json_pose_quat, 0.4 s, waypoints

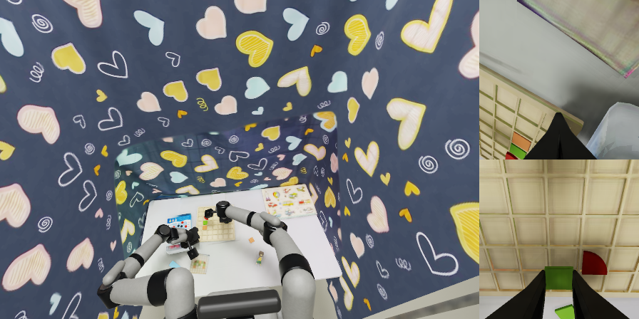R 495 41 31, 0 -1 -100, 100 -2 0, 23. L 398 198 18, 15 -36 -92, -28 88 -39, 0. Camera -87 -1 1164, 67 -4 -74, -8 -100 -1
{"right": {"position": [0.495, 0.041, 0.031], "rotation": [0.005, 0.713, 0.701, -0.003], "gripper": 0.023}, "left": {"position": [0.398, 0.198, 0.018], "rotation": [0.045, -0.152, 0.968, -0.193], "gripper": 0.000}}

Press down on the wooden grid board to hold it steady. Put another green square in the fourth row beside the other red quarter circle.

{"right": {"position": [0.499, 0.048, 0.028], "rotation": [0.002, 0.714, 0.700, -0.001], "gripper": 0.019}, "left": {"position": [0.395, 0.200, 0.015], "rotation": [0.041, -0.153, 0.969, -0.189]}}
